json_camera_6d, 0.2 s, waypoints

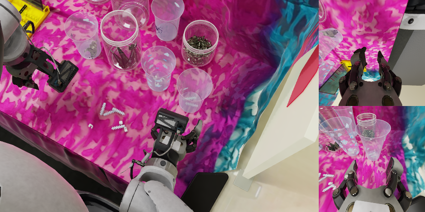R 58 28 911, 34 -74 58, 93 34 -11, 87. L -298 -66 901, 6 33 94, -49 83 -26, 30. Camera 946, 0 -32 -95
{"right": {"position": [0.058, 0.028, 0.911], "rotation": [0.114, -0.578, -0.808, 0.933, 0.342, -0.113], "gripper": 0.087}, "left": {"position": [-0.298, -0.066, 0.901], "rotation": [0.871, 0.441, -0.215, -0.487, 0.834, -0.260], "gripper": 0.030}}

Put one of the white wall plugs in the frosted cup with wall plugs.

{"right": {"position": [0.059, 0.028, 0.911], "rotation": [0.114, -0.578, -0.808, 0.932, 0.344, -0.115], "gripper": 0.088}, "left": {"position": [-0.299, -0.066, 0.899], "rotation": [0.830, 0.528, -0.178, -0.558, 0.786, -0.267], "gripper": 0.025}}
